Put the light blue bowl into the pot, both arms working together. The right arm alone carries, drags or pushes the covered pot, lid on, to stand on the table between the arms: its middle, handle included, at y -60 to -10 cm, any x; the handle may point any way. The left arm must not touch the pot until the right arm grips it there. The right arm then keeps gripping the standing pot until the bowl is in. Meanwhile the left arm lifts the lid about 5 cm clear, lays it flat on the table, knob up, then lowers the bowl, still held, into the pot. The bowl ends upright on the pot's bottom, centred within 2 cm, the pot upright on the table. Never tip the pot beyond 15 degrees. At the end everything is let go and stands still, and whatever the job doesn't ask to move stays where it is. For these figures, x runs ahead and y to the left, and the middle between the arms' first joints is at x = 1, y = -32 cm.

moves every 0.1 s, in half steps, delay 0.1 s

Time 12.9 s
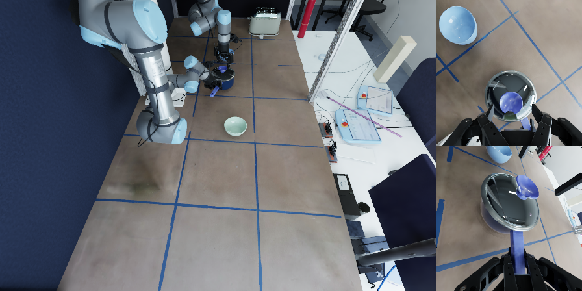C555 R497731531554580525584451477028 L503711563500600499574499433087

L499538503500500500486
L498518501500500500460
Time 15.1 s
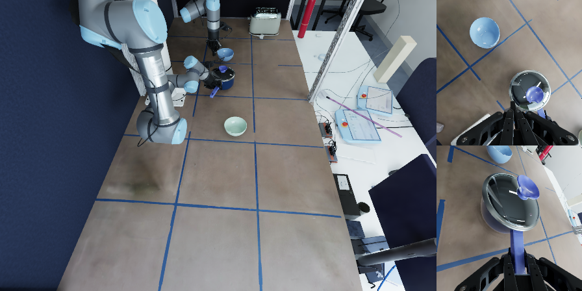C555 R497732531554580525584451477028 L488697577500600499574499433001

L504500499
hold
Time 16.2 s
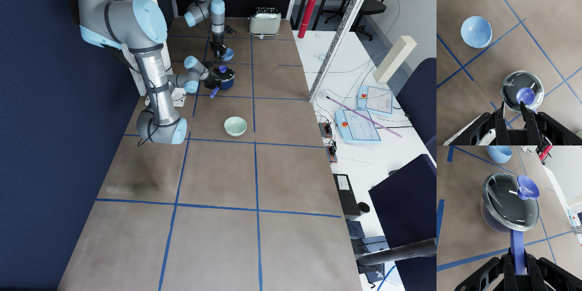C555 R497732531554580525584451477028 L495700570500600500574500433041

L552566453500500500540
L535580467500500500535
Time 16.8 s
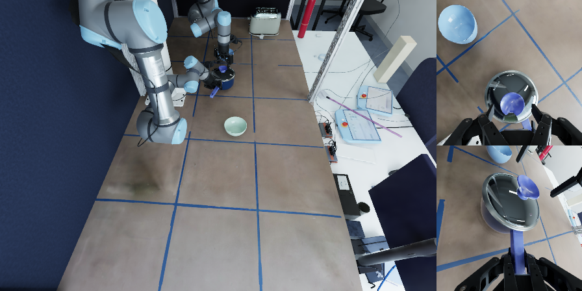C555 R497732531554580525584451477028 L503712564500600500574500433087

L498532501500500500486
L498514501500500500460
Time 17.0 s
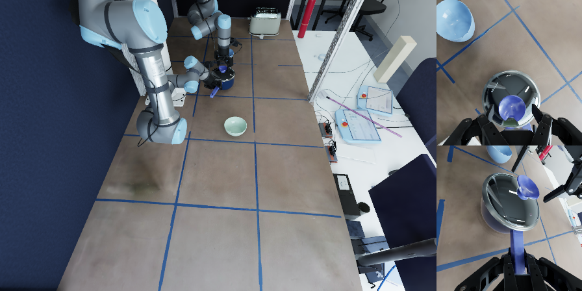C555 R497732531554580525584451477028 L503717564500600500574500433088

L496504501500500500460
L496500501500500500460
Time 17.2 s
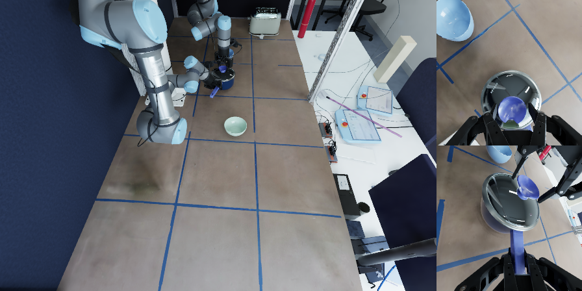C555 R497732531554580525584451477028 L503717564500600500574500433074

L496500501500500500460
L496498501500500500460
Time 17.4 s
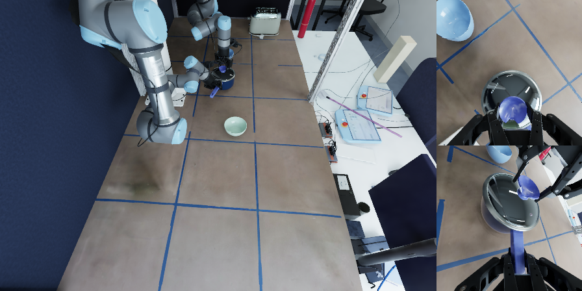C555 R497732531554580525584451477028 L503717564500600500574500433063

L496498501500500500460
L496498501500500500460
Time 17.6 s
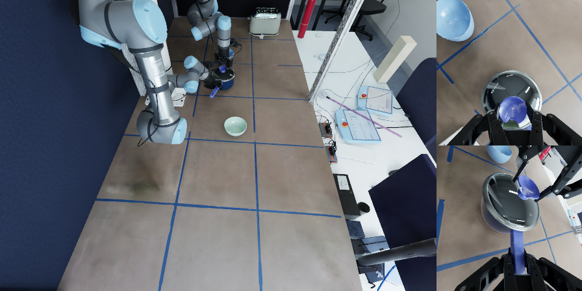C555 R497732531554580525584451477028 L503717564500600500574500433063

hold
hold
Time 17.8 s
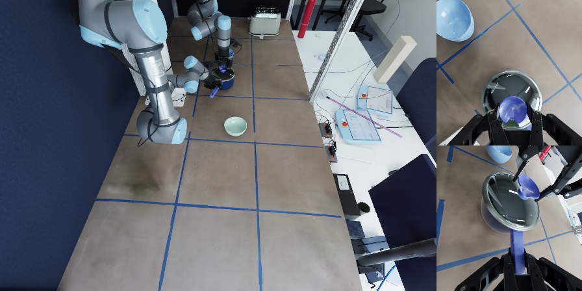C555 R497732531554580525584451477028 L503717564500600500574500433063

hold
hold
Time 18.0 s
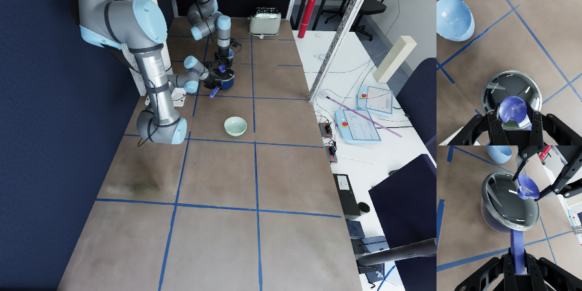C555 R497732531554580525584451477028 L503717564500600500574500433063

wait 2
L502478499
L502456499
L500414500
L498380501
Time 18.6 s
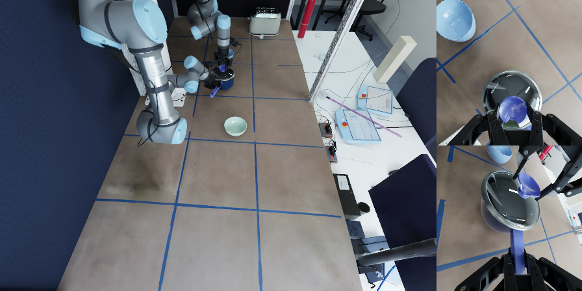C555 R497732531554580525584451477028 L503715564500600500574500433063

L480378517
L463386533
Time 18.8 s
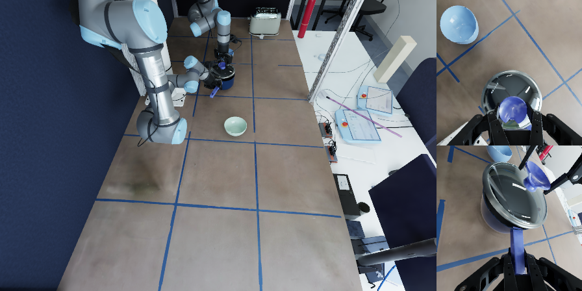C555 R497732531554580525584451477028 L502707564500600500574500433063

L425422567
L396454593
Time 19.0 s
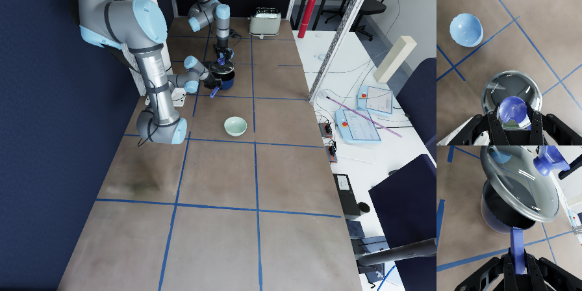C555 R497732531554580525584451477028 L500700566500600500574500433063

L367482620
L349498634
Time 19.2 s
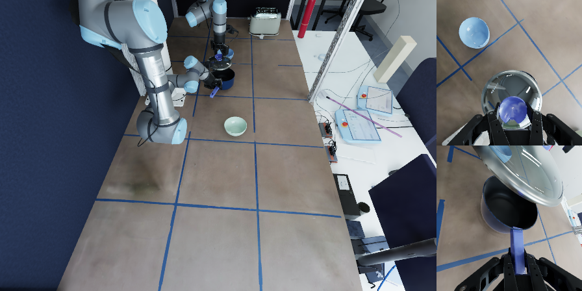C555 R497732531554580525584451477028 L495698571500600500574500433063

L342520641
L340538641
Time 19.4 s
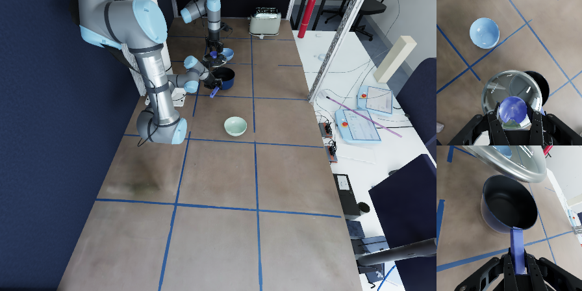C555 R497732531554580525584451477028 L486698579500600500574500433063

L358578625
L376610610
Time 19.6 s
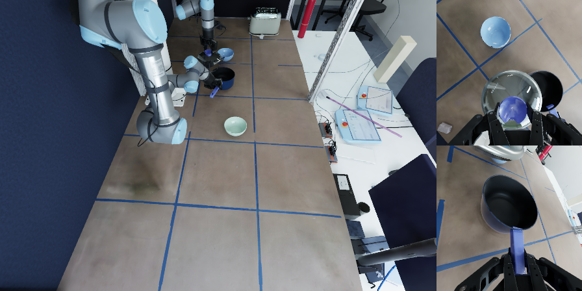C555 R497732531554580525584451477028 L476700587500600500574500433063

L411648580
L439674556
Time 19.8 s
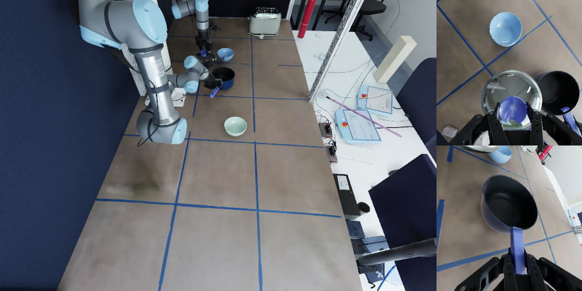C555 R497732531554580525584451477028 L468707594500600500574500433063

L463672535
L480662521
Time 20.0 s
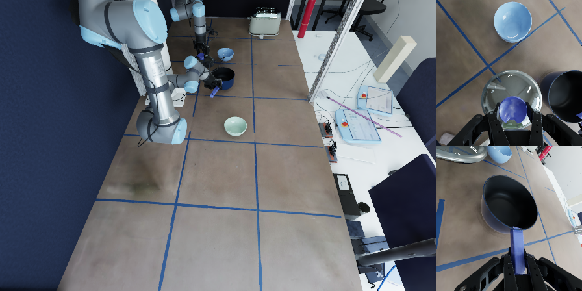C555 R497732531554580525584451477028 L464716598500600500574500433063

L489630512
L494602508
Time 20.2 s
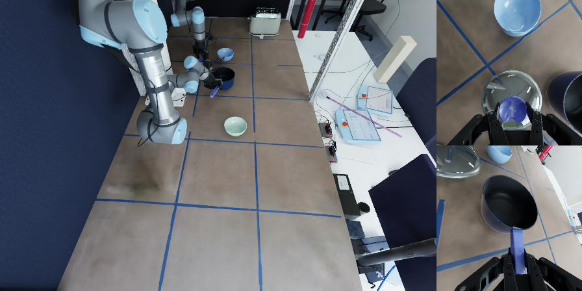C555 R497732531554580525584451477028 L462726599500600500574500433063

L497568505500500500525
L499544503500500500525
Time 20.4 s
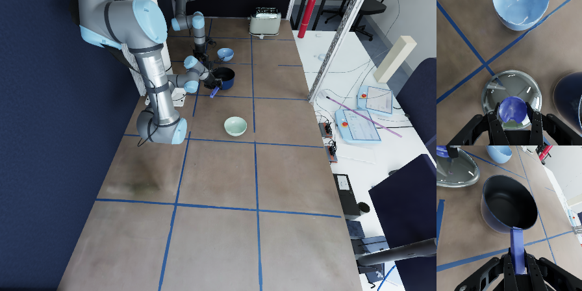C555 R497732531554580525584451477028 L462734600500600500574500433063

L501526502500500500525
L500514500500500500525
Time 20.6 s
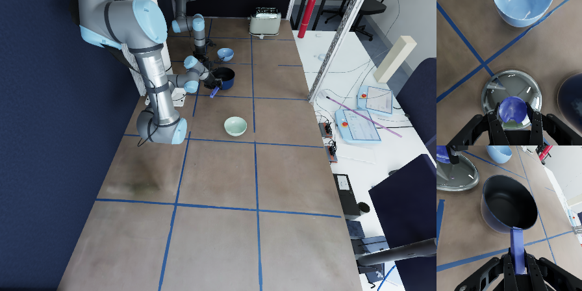C555 R497732531554580525584451477028 L462736600500600500574500433065

L500508500500500500520
L500506500500500500505
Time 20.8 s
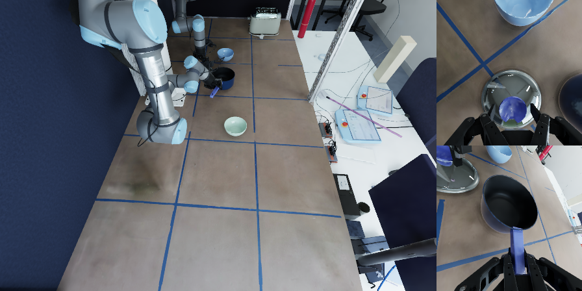C555 R497732531554580525584451477028 L462737600500600500574500433085

hold
hold
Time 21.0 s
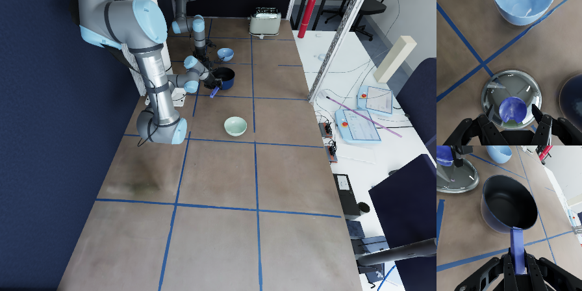C555 R497732531554580525584451477028 L462737600500600500574500433088

hold
hold
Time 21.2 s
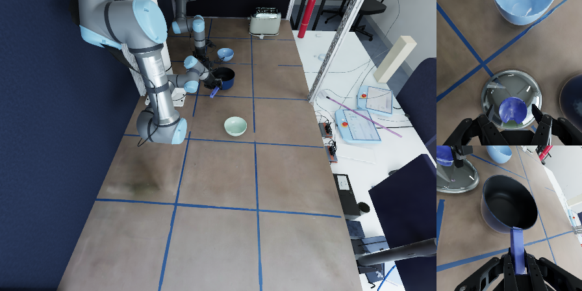C555 R497732531554580525584451477028 L462737600500600500574500433088

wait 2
L500476500
L500454500
L509416503503500501500
L518388509
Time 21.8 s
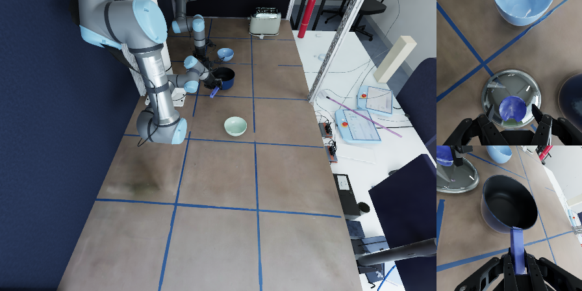C555 R497732531554580525584451477028 L462735600500600500574500433088

L549388526503500503493
L576398540504500505493
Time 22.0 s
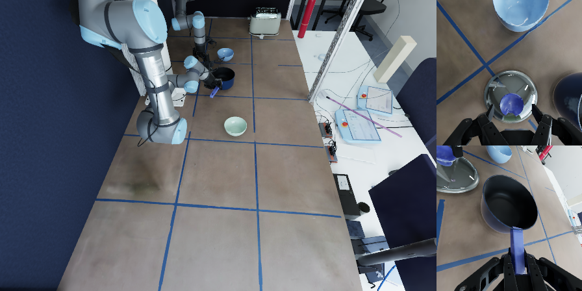C555 R497732531554580525584451477028 L463728600499600501574501433088

L618428562506500506484
L648452579507500508484
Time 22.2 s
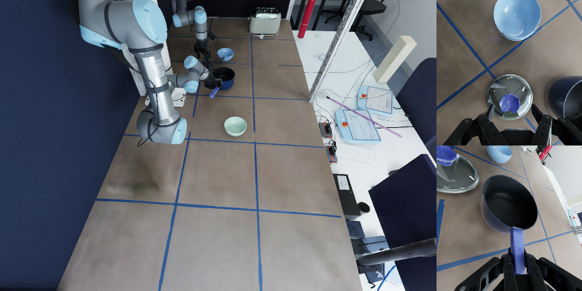C555 R497732531554580525584451477028 L467723602499600501574502433084

L673472590509500510482
L686486598510500511482
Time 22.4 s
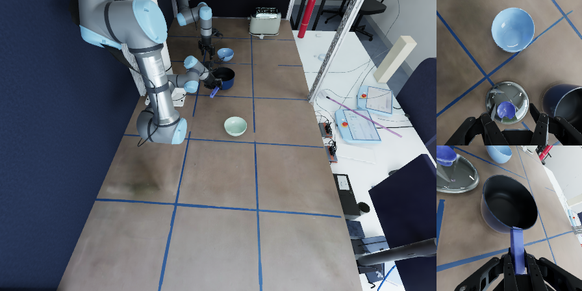C555 R497732531554580525584451477028 L475720607497600503574504433076

L694490602510500511482
L699492605510500511483
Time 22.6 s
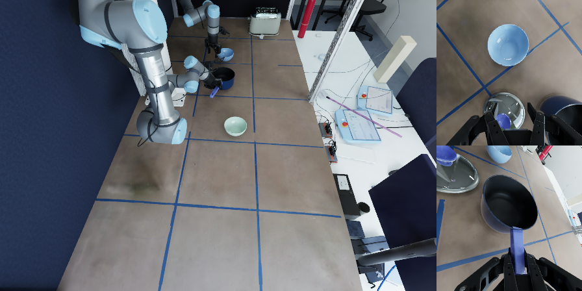C555 R497732531554580525584451477028 L486719612495600505574507433068

L691494601508500510483
L683494595508500510484
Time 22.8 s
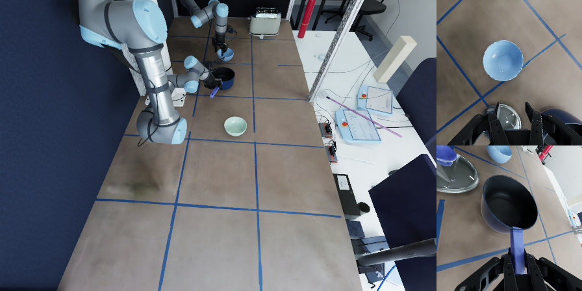C555 R497732531554580525584451477028 L498719618493599507574510433059

L651494581507498508489
L623494567504498507490
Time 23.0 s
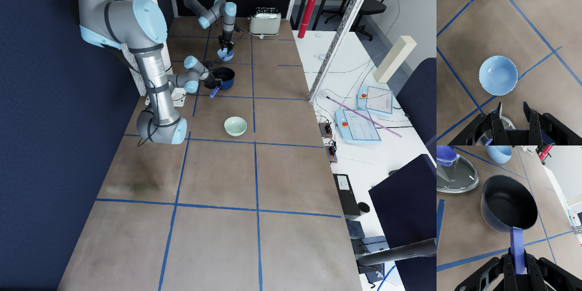C555 R497732531554580525584451477028 L509719624491599509573513433051

L582496544
L551496527
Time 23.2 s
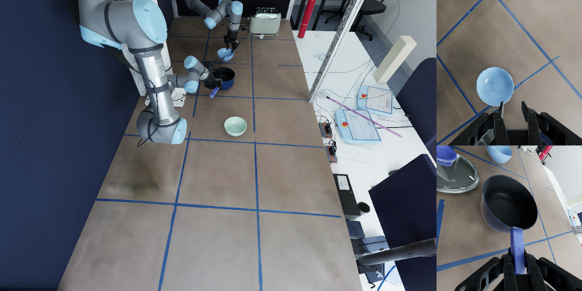C555 R497732531554580525584451477028 L519718629489599510574515434044

L528498516
L515498508
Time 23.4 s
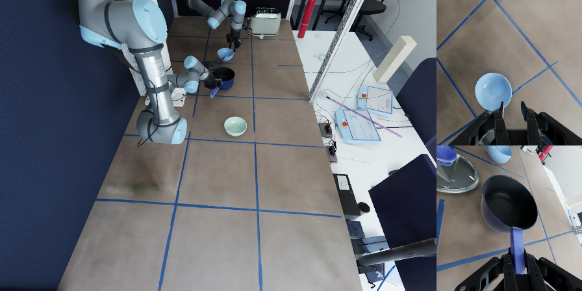C555 R497732531554580525584451477028 L521718631488599511574516434044

L508498504
L503498503
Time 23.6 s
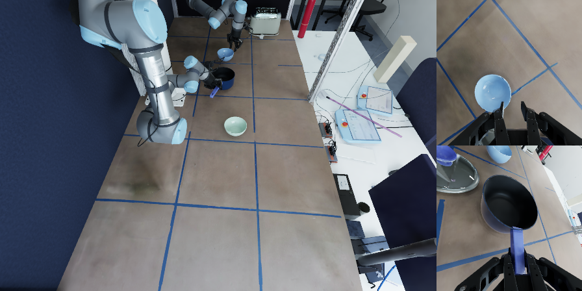C555 R497732531554580525584451477028 L522718631488599511574516434044

hold
hold
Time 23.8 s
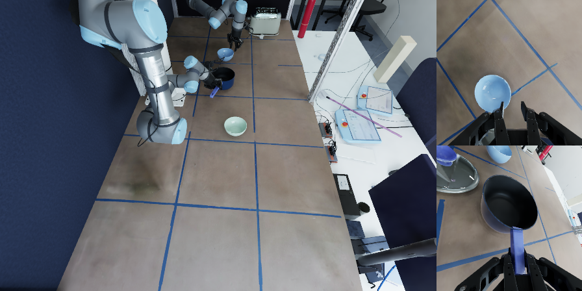C555 R497732531554580525584451477028 L522718631488599511574516434044

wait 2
L497516505
L496534508
L492560513
L489584518
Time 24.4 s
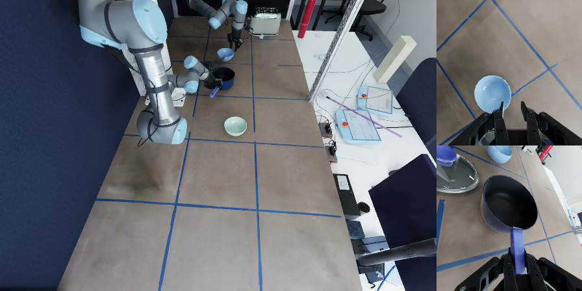C555 R497732531554580525584451477028 L522719632488599510574516434044

L487594517
L487596517
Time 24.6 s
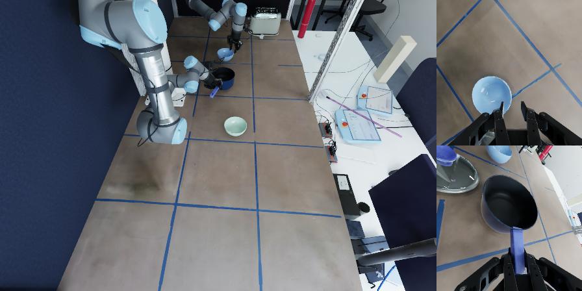C555 R497732531554580525584451477028 L522724633488599510574516434044

L487584513
L490570509
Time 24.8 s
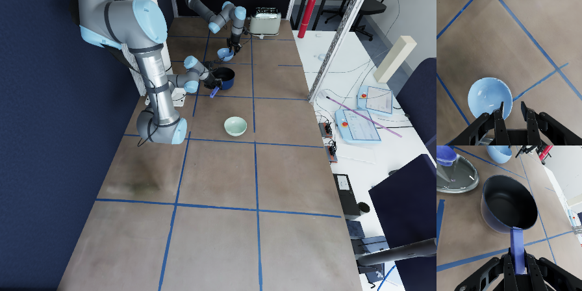C555 R497732531554580525584451477028 L521729634488599510574516434044

L492546507500502500477
L495528504500502500477
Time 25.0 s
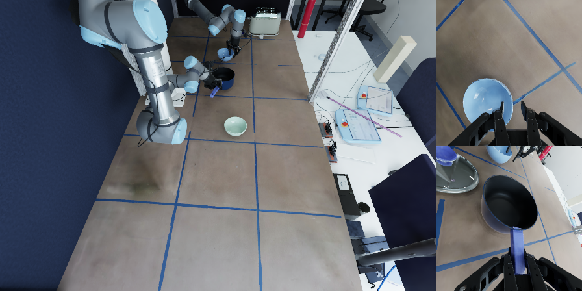C555 R497732531554580525584451477028 L521734634488599510574516434044

L496512501500502500460
L498502501500500500460
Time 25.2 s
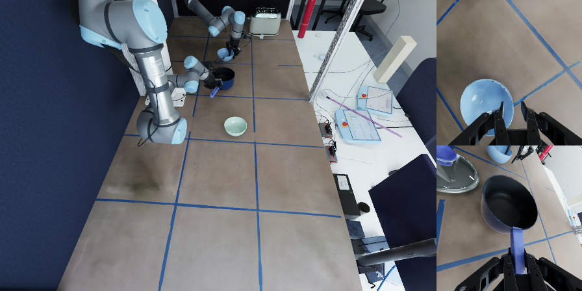C555 R497732531554580525584451477028 L520736635488599510573516434031

L498500501500500500470
L498500501500500500479
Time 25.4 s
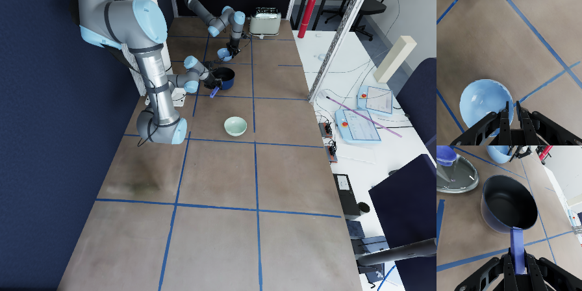C555 R497732531554580525584451477028 L520736635488599510573516434014

L498500501500500500492
L498500501500500500493
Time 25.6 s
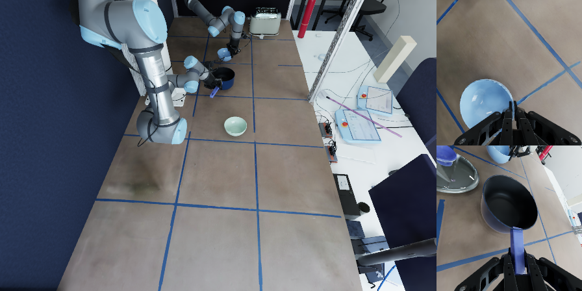C555 R497732531554580525584451477028 L520736635488599510573516434008

L497478499500500500493
L497456499
L499414490
L499380479
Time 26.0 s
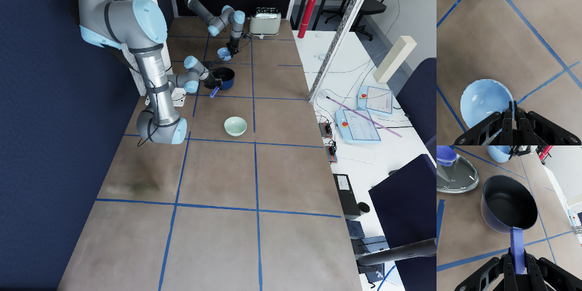C555 R497732531554580525584451477028 L520734635488599511573516434007

L495370447499500496493
L493370414496500495493
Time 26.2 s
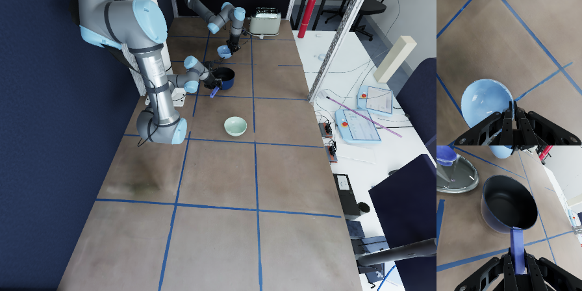C555 R497732531554580525584451477028 L520725633488599511573516434007

L488394369494500494493
L485418334493500492493
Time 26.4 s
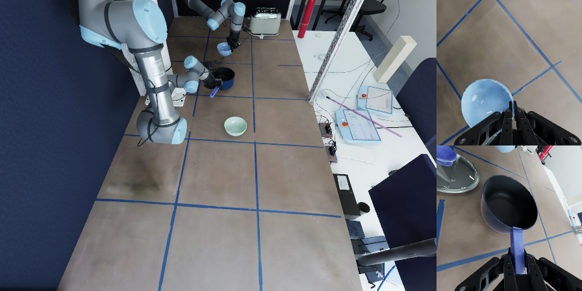C555 R497732531554580525584451477028 L520719629489599510574515434007

L483442308493500492493
L481458289492502490493
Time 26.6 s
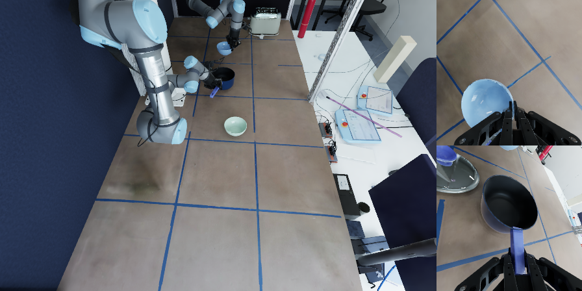C555 R497732531554580525584451477028 L519714620490599509574513434007

L480466281492502490493
L478470275492502490493
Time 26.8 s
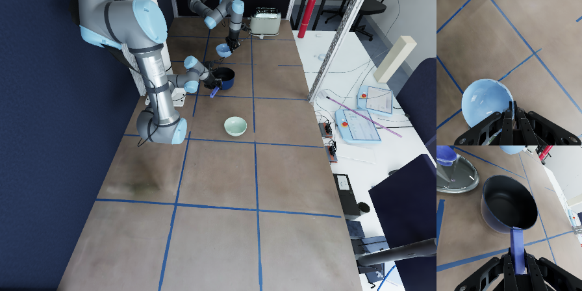C555 R497732531554580525584451477028 L518711608492599507574510434007

L478474275493500492493
L478474275491500492493
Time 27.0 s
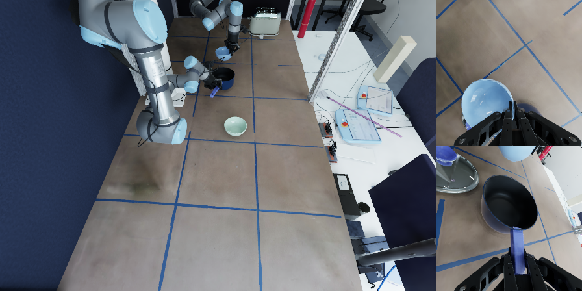C555 R497732531554580525584451477028 L517709591495600505574507433007

L480476286491500492493
L479478296493500492493
